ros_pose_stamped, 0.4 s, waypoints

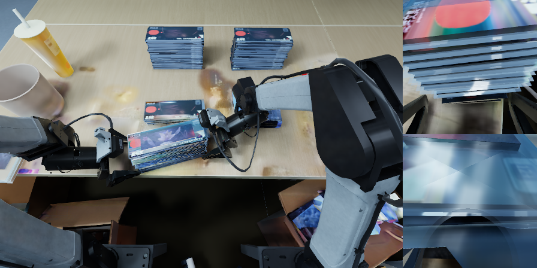R 307 11 30, -24 82 -51, 96 27 -3, 96. L 257 208 29, 23 -81 -54, -96 -28 1, 95. Camera 61 10 544, 47 1 -88, 1 -100 0
right_pose: {position: {x: 0.3073, y: 0.0108, z: 0.0299}, orientation: {x: -0.531, y: -0.690, z: -0.289, w: 0.399}}
right_gripper: {position: 0.0959}
left_pose: {position: {x: 0.2575, y: 0.2079, z: 0.0287}, orientation: {x: 0.702, y: -0.525, z: 0.383, w: 0.291}}
left_gripper: {position: 0.0953}

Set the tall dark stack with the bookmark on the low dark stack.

right_pose: {position: {x: 0.3099, y: 0.0146, z: 0.0257}, orientation: {x: -0.528, y: -0.689, z: -0.296, w: 0.399}}
right_gripper: {position: 0.0550}
left_pose: {position: {x: 0.2548, y: 0.2012, z: 0.0260}, orientation: {x: 0.702, y: -0.520, z: 0.383, w: 0.300}}
left_gripper: {position: 0.0553}
